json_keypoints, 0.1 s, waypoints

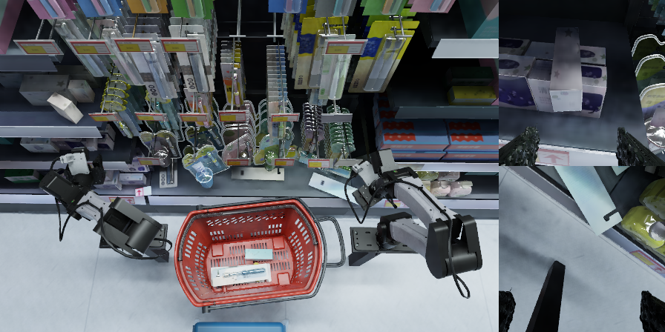R 152 -362 426, 17 5 -98, 57 -82 5, 85. L 224 537 528, 91 8 -40, 9 -100 1, 53. Camera -254 -5 1607, 39 3 -92, 2 -100 -2
{"right": {"points": [132.2, -368.6, 543.9, 122.7, -319.0, 422.9, 182.3, -405.7, 428.6]}, "left": {"points": [114.8, 527.3, 576.2, 227.6, 500.4, 528.5, 221.2, 572.6, 527.8]}}

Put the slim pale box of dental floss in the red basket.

{"right": {"points": [128.9, -427.5, 544.2, 132.5, -371.7, 424.3, 187.6, -468.2, 432.8]}, "left": {"points": [117.8, 528.7, 576.0, 230.5, 502.3, 527.9, 224.0, 574.1, 527.4]}}
